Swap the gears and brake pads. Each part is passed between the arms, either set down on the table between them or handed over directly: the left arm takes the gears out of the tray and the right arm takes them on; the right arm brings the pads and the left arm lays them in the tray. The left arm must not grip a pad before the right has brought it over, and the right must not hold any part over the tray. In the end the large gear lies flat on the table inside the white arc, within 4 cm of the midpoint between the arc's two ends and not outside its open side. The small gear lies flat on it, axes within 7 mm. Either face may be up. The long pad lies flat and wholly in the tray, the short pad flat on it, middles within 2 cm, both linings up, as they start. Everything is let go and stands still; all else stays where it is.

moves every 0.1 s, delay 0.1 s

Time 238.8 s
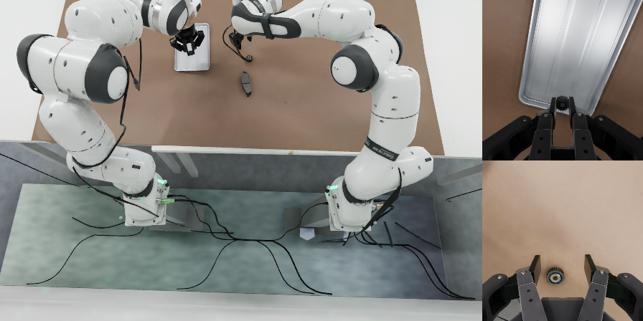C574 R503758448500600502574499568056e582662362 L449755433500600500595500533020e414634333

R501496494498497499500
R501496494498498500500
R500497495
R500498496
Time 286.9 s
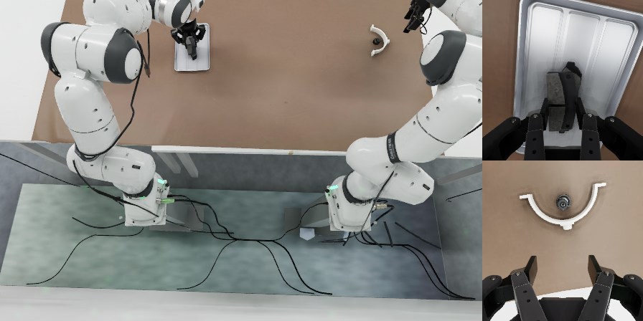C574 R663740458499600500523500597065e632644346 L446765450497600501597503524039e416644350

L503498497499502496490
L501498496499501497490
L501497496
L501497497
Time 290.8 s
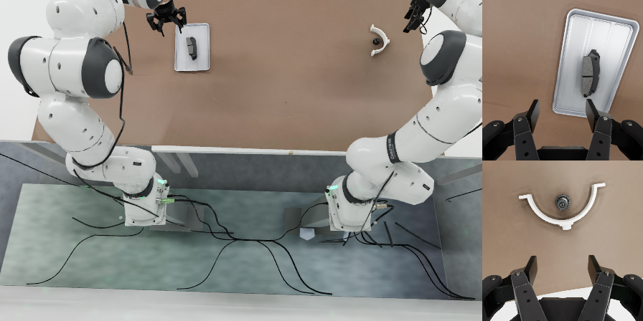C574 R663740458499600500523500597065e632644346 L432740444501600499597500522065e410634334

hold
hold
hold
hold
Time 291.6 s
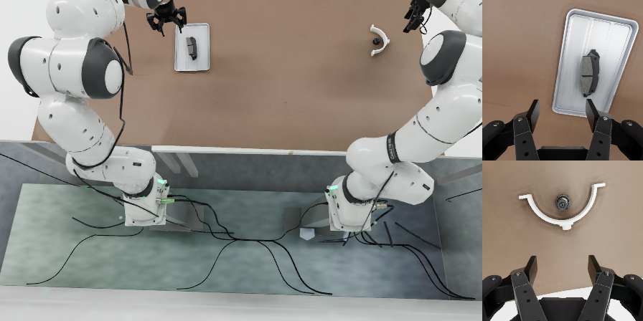C574 R663740458499600500523500597065e632644346 L433740444500600499597500522065e410634333

hold
hold
hold
hold
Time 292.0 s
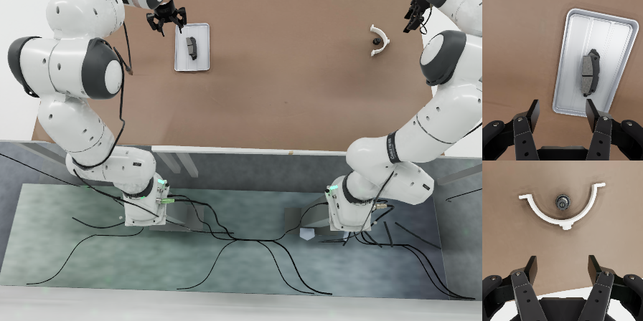C574 R663740458499600500523500597065e632644346 L433740444500600499597500522065e410634333

hold
hold
hold
hold
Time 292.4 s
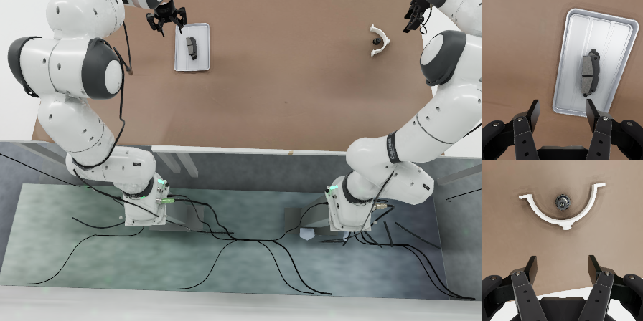C574 R663740458499600500523500597065e632644346 L433740444500600499597500522065e410634333

done
